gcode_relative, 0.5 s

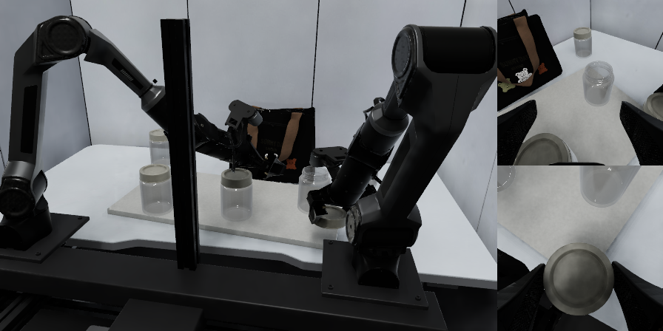R 186 -239 77, 42 28 -86, 49 -87 -4, 72. L 260 -93 163, 69 -57 -45, -68 -73 -10, 99. Camera -576 -188 487, 92 14 -38, 16 -99 1

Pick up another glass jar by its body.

T1 G91 G1 X22.2 Y31.7 Z-30.1 A0.2 B-0.2 C-0.7 S59.3
T2 G91 G1 X-20.5 Y61.2 Z-2.6 A-0.8 B-1.3 C0.8 S99.6
